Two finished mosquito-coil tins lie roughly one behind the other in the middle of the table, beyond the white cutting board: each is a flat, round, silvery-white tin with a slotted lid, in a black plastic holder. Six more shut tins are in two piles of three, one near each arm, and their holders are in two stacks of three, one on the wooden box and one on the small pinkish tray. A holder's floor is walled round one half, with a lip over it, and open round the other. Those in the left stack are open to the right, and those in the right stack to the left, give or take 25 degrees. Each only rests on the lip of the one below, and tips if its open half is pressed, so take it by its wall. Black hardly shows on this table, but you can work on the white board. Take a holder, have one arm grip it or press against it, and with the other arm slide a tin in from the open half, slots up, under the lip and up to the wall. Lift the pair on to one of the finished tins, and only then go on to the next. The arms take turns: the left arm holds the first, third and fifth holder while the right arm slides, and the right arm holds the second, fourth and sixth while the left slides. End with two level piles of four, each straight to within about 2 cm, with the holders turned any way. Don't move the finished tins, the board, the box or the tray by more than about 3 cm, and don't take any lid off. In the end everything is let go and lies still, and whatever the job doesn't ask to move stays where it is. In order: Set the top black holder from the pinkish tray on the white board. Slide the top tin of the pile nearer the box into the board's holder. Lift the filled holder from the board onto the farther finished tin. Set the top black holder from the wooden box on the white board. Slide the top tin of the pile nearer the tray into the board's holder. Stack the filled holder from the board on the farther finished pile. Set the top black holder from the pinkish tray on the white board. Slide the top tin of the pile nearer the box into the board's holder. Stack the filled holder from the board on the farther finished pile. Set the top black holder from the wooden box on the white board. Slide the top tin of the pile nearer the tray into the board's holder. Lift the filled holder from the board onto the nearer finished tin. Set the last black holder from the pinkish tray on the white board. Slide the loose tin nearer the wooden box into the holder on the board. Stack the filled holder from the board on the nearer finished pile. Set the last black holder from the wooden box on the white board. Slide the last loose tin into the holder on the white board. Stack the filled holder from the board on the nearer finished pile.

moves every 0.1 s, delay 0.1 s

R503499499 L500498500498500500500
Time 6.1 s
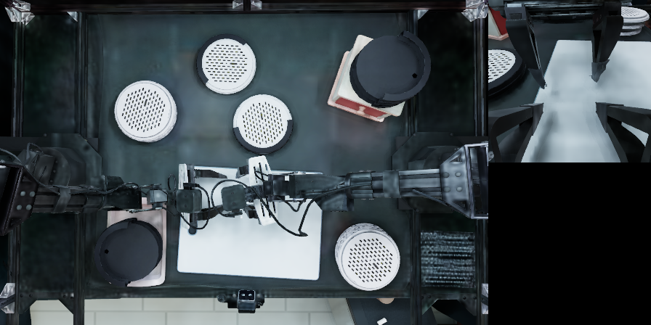C588 R495707239449586492518501402061 L487708239589545504497497600062

R507500497 L500497499497500500500
R516497493500501499500 L497492499493499502500
R521492490 L494486499489498504500
R529487483500500501500 L486482497485497506500
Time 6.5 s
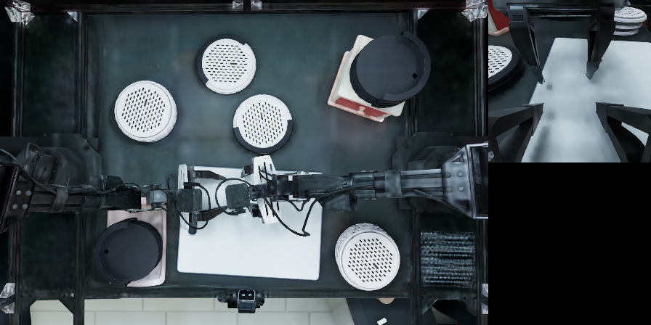C588 R499709239451587493516501401061 L487707238588547502497503600062

R533486479501500501500 L481480496484497508500
R527487482 L483484496487499507500
R528489483501499501490 L478485495488499508500
R533490483501499501490 L472483494488499509500
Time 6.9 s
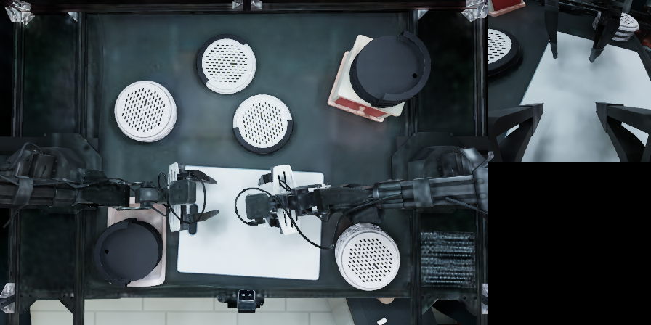C588 R509706234452588494513501401059 L481701236583555494493521598062

R531491483501499501494 L473484493489499508500
R533491482501499500500 L471485492490500509500
R535491482 L468484492490500510500
R533491483501499500500 L471485493491500509500
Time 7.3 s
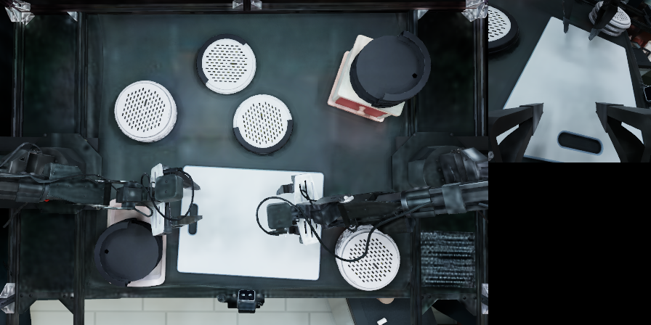C588 R520704229452588495511501401052 L471696232577562486489534593062

R534493484501499499500 L471485492492500509500
R536493483 L468485491493499510500
R533493484501499499500 L471487491494500509500
R534493484501500499500 L470488490497502509500
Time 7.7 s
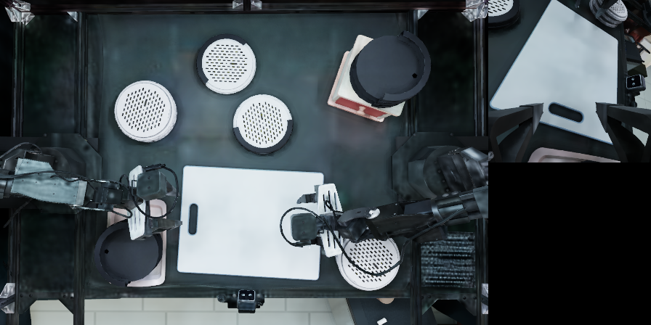C588 R532701224453588496509500400052 L460690230570569480483543589062

R537494484 L469487489497501510500
R533495485501499499500 L472487490498501509500
R534496485502499499500 L473488490499502509500
R536496485502500499500 L473487489499502510500
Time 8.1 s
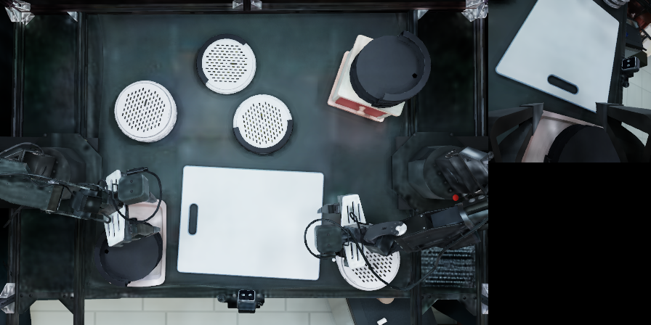C588 R544699219454589497507500400052 L448687226561576477478544587062

R534495485502499499500 L475489489500502509500
R534495485501499499500 L475491489502503510500
R536495486501500499500 L473494488503503511500
R533495487 L476494489503503510500
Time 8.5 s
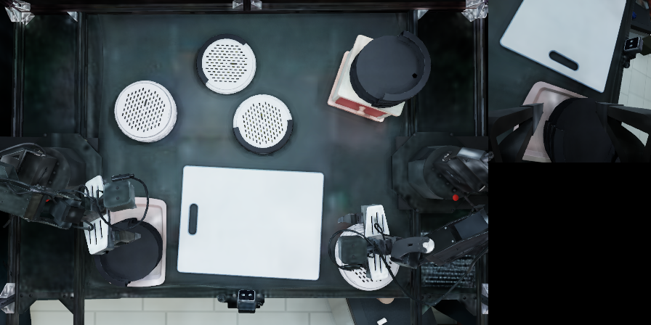C588 R555697214455589498505500400052 L437685223550583476473541587062

R534496487502499499500 L476500490505503510500
R536497486502500498500 L477504491507503511500
R532498487 L480505491507503510500
R533498486502500499500 L484509493508501509500
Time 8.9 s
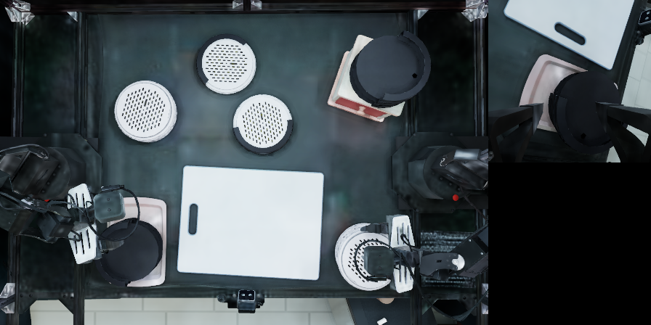C588 R567695209457590498503499400052 L428686220537591479471532590062

R535497486 L488512494509499508500
R532497486502499500500 L491511494508500506500
R530497485502499500500 L495507496508498505500
R529497485501501499500 L499503497508496504500
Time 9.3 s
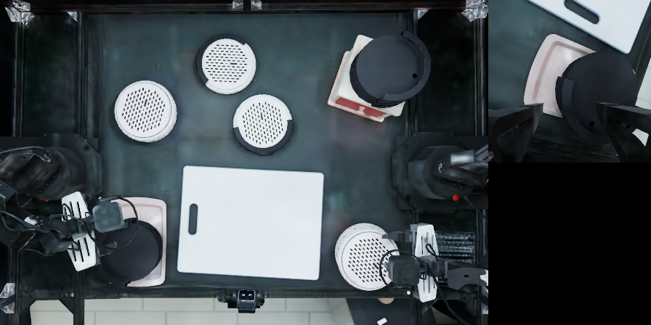C588 R579695205458591500501500400052 L422691218527595488467521592062

R528499485 L501501498508496504500
R517499490 L502499497505498502500
R513502491 L503497498505497501500
R511505492 L504497498505497501500
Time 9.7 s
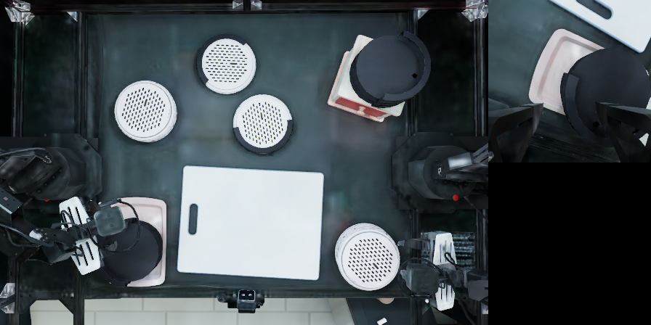C588 R588695201459591500499500400052 L421692218523597497461512591062

R512506491 L503497498505498502500
R511505492501499500500 L504497498504498501500
R509504493 L504497498504498501500
R506502494 L504497498503499500500
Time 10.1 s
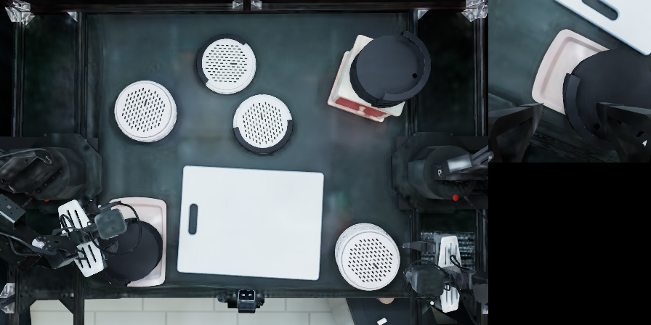C588 R591697200460592501499500400052 L421692218521598502458507591062

R505503494 L503497498503499501500
R505504494 L503498498503499501500
R506505494 L503497498504498501500
R505504495 L503497498503499500500
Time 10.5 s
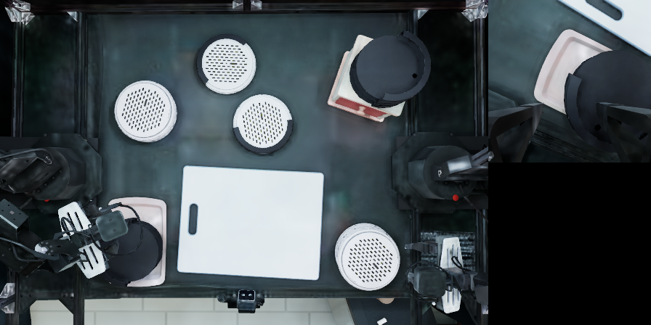C588 R593699199460592501498500400052 L421692218519598506457503590062

R503502496 L503497497
R501501498 L504497497
L504497498
R501500498 L504497497
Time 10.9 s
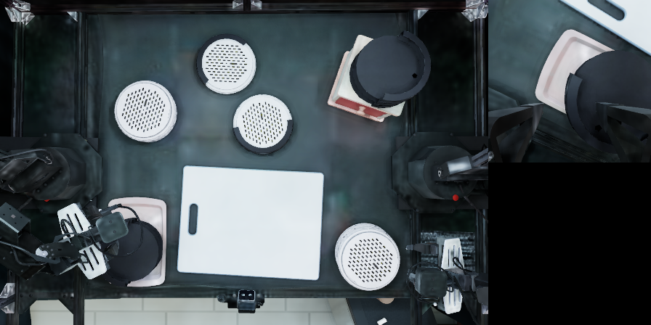C588 R594699198460592501498500400052 L421692218518598508456501590062

L502498498
L501499499
hold
hold
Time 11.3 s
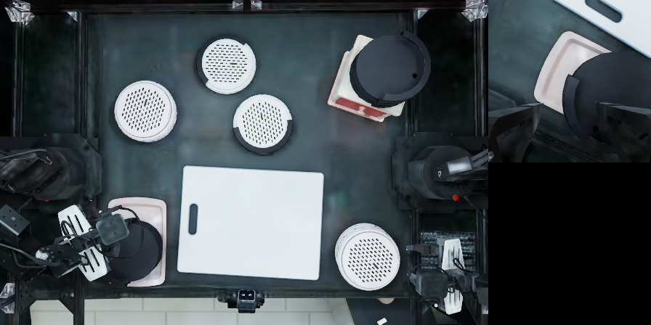C588 R594700198460592501500501400052 L422691218519598508456501590062

hold
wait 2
L501506500
L500513500
L499517501
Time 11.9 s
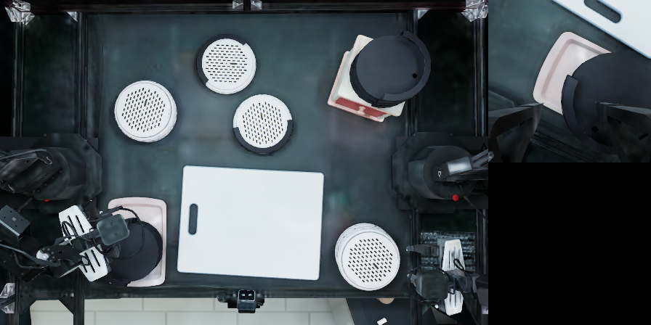C588 R594700197460591501500501400052 L422692217520598508456502590062

L497521503
L497516504
L496510505
L496506504501500502460
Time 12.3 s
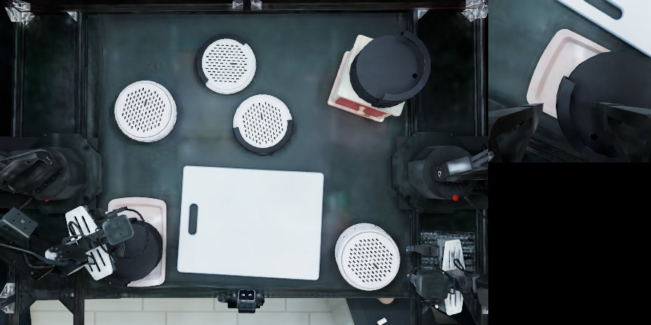C588 R594700197460591501500501400052 L423696216520598507456502590062

L496505505502500502460
L496505504501500501460
L496504504501500501471
L497503504501500501483
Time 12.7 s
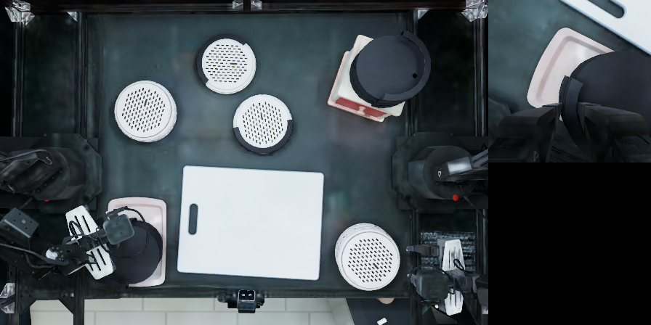C588 R594700197460591501500501400052 L423697217519598508456502590018

L498502503501500501483
L498501502501500501483
L499497501
L499493501
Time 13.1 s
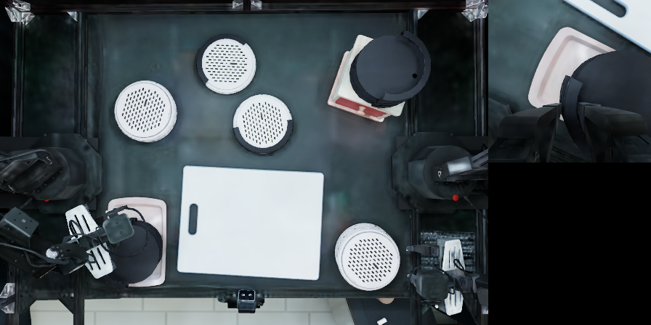C588 R594700197460591501500501400052 L422697217519598508456501590018

L506481501
L513469500
L524463500498499498490
L529462501498498498490
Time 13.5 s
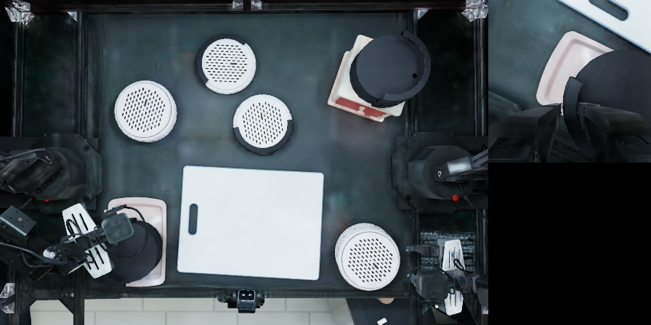C588 R594700197460591501500501400052 L423692219517598510457498590018

L529465501497498498490
L534471503498499498490
L539476504
L541478504498498498490
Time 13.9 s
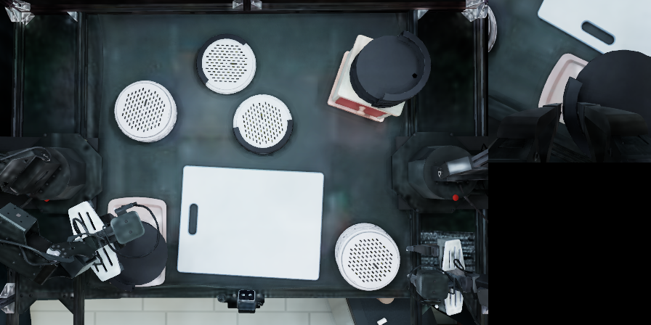C588 R594700197460591501500501400052 L432683221517598510457498590018

L542484504498498498490
L544489505498499498490
L543492505498499498486
L543496505499499497491
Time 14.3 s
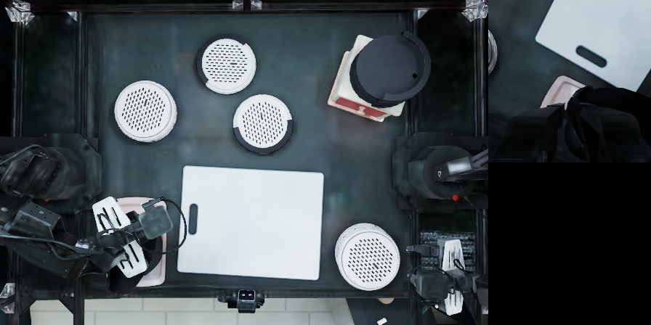C588 R594700197460591501500501400052 L445680224516598510456498590010

L545499506499499497491
L544500505498499497491
L544503506498499497491
L544506505498499496491
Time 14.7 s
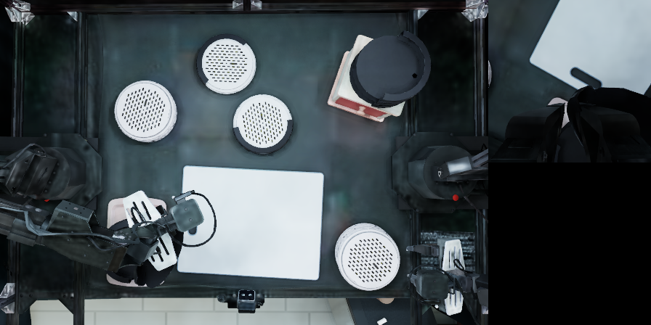C588 R594700197460591501500501400052 L458683226515598510456498590010

L545507506499499496491
L545509506499499496491
L544510506499499496491
L544510507499499496491
